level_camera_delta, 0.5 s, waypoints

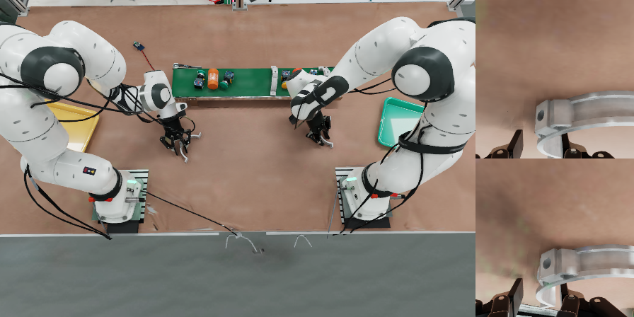R 386 1051 381, 51 71 -49, 69 0 72, 42. L -262 1050 329, 19 71 -68, 97 -1 26, 41. Camera 1068, -1 96 27, 100 1 0

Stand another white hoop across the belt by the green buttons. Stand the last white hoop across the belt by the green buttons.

R500500500501500500458 L500499504500499500459
